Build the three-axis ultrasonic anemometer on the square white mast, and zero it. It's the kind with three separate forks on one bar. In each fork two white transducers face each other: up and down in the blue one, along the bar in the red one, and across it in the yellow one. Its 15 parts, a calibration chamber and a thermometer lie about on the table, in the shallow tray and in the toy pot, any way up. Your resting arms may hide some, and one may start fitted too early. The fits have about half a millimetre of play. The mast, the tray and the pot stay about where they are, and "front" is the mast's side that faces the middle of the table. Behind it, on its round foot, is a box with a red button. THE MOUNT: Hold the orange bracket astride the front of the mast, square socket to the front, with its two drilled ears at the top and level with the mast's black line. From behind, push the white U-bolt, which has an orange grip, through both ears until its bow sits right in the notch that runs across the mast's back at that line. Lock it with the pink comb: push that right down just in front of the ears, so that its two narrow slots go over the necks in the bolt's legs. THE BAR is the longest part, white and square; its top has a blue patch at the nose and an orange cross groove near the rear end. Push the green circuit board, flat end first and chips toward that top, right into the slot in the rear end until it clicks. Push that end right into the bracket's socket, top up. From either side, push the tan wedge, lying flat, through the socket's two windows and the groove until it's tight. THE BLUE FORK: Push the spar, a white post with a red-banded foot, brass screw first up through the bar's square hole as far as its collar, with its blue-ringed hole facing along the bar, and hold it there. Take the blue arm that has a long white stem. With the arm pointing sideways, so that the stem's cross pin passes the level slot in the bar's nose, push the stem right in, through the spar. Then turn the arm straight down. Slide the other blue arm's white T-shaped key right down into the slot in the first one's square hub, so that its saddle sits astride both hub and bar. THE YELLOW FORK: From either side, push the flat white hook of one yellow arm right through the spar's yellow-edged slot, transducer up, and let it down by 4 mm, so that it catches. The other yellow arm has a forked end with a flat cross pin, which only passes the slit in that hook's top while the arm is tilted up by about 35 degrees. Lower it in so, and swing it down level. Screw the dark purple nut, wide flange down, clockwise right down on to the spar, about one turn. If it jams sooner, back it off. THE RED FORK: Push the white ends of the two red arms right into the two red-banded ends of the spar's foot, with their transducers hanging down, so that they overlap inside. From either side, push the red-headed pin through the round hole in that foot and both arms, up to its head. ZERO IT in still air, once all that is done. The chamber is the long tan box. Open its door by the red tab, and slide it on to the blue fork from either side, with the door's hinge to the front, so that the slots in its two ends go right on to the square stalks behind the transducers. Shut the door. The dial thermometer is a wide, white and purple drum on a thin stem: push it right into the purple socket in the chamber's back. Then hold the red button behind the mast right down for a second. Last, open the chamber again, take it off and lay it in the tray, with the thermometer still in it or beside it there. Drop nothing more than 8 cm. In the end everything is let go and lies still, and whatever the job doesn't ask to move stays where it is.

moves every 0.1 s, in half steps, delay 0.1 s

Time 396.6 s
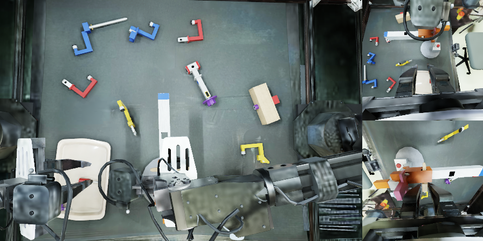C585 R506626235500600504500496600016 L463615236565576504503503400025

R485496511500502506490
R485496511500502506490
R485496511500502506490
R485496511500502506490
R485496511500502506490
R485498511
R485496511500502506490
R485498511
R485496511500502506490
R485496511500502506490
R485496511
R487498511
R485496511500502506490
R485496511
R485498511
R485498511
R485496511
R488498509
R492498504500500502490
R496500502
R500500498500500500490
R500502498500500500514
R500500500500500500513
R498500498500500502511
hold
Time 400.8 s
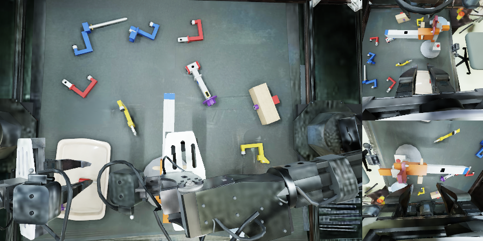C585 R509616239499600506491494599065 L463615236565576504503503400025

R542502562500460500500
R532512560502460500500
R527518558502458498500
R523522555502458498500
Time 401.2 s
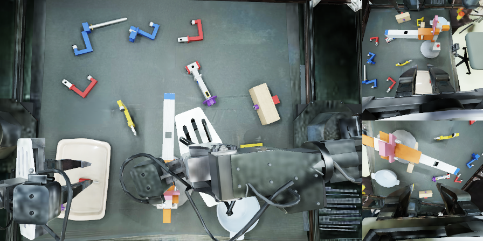C585 R516616249497600507464493593065 L463615236565576504503503400025

R523524553502458498500
R519528553502458498500
R519528553502458498500
R517530551502460498500
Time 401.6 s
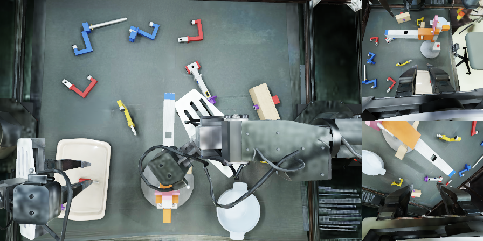C585 R519620259496600508440491579065 L463615236565576504503503400025

R517532551504460496500
R517534547504458496500
R517534547504458496500
R517536547502460496500
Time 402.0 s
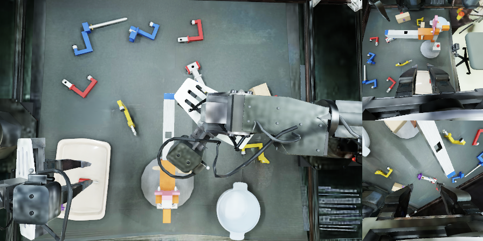C585 R521625268495599510420490559065 L463615236565576504503503400025

R517538547502460494500
R515538547502460494500
R515540545502458494500
R515542545502458496500
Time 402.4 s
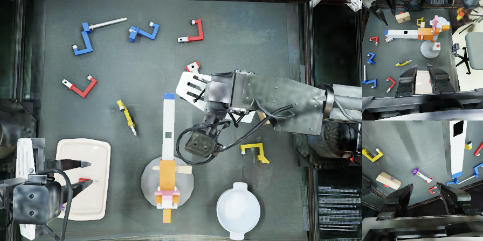C585 R522631276494599511407491535065 L463615236565576504503503400025

R517544545504458494500
R515546545504460494500
R513548545502460492500
R511554545502460492500
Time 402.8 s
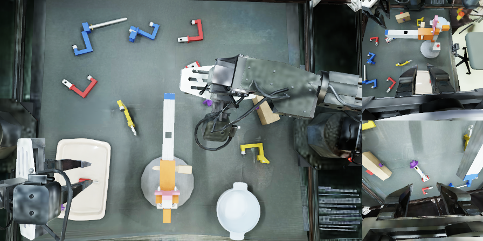C585 R523637285493599513401492507065 L463615236565576504503503400025

R513558545501460490500
R509560546501460490500
R505562546501460490500
R506546530500474492500
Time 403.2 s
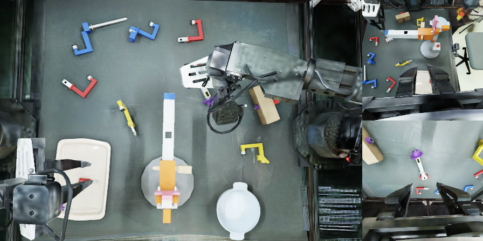C585 R523644293493599514402496479065 L463615236565576504503503400025

R503542524500480494500
R499542520500480494500
R497544522500482492500
R499538522500486494500
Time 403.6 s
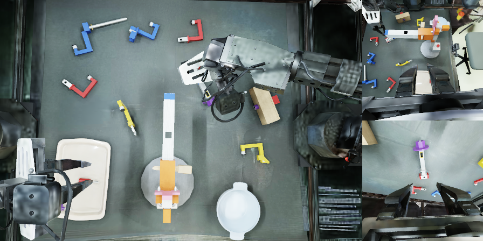C585 R522650298492599515406498465065 L463615236565576504503503400025

R501524514498492496500
R497520510498496496500
R492518508
R490518509498498498500
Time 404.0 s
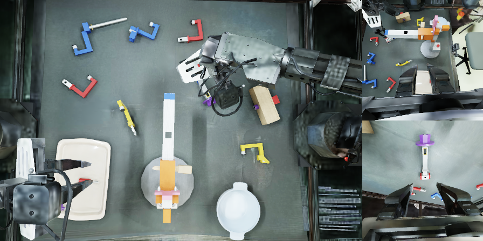C585 R522654301493599515409500459065 L463615236565576504503503400025

R490516509498496498500
R493516510
R493516510498498498500
R494512506
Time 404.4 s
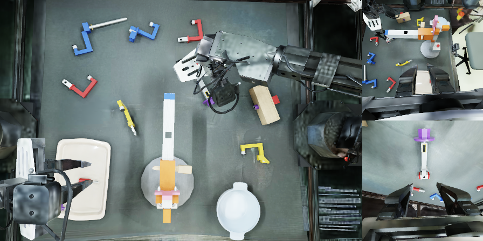C585 R520656302493599515410500457065 L463615236565576504503503400025

R498508504
R500504502
R502506500
R502506500
R500506500
R502506500
R502506500
R502506500
R502504500
R502506500
R502506500
R504506500
R502506500
R502520500
R502532500
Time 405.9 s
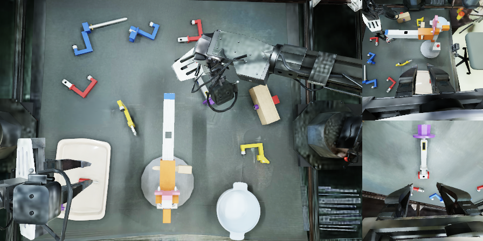C585 R519657303493599515410500456065 L463615236565576504503503400025

R502540502
R508546502
R510546501496502496500
R510542499496502496500
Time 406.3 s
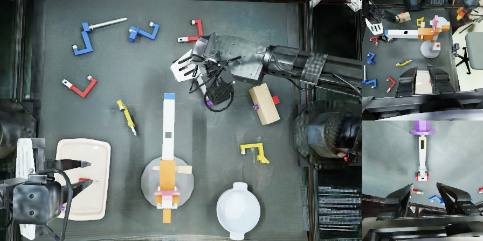C585 R518661304492599515410499456065 L463615236565576504503503400025

R510538499496502496500
R510534499
R512532499496502496500
R512526497496502496500
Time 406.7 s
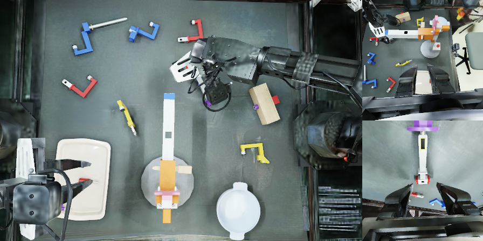C585 R517666304492599514410499456065 L463615236565576504503503400025

R512526497496500496500
R512528497496500494500
R512524497496502496500
R510518497
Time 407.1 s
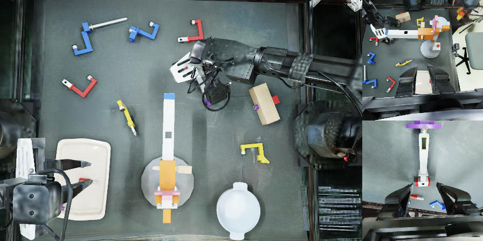C585 R517668304492599514410499455065 L463615236565576504503503400025

R510514497
R512512495
R512512495
R510510495
R510510495
R512510497
R510510495
R510510495
R512512495
R510510495
R512510497
R510510495
R510512495
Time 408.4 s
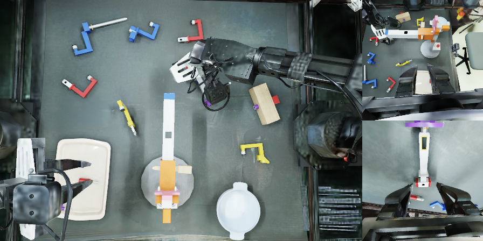C585 R517669305492599514410499456065 L463615236565576504503503400025

R510510495
R510512495
R510510495
R510510495
